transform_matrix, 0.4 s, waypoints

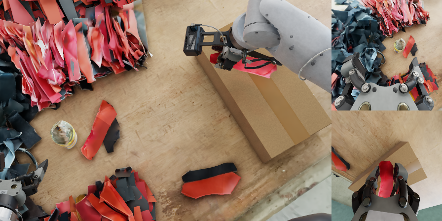R 554 -201 164, 12 22 -97, 88 -48 0, 40. L 459 345 213, 78 -22 -59, -27 -96 -1, 121. Camera 233 65 1119, 24 -9 -97, -34 -94 0
right matrix: 0.468 0.875 0.123 0.554 0.847 -0.484 0.221 -0.201 0.253 0.001 -0.967 0.164; gripper: 0.040
left matrix: 0.567 -0.271 0.778 0.459 -0.164 -0.963 -0.216 0.345 0.807 -0.005 -0.591 0.213; gripper: 0.121

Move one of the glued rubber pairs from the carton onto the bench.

right matrix: 0.780 0.591 0.205 0.559 0.571 -0.807 0.152 -0.122 0.256 -0.002 -0.967 0.171; gripper: 0.013
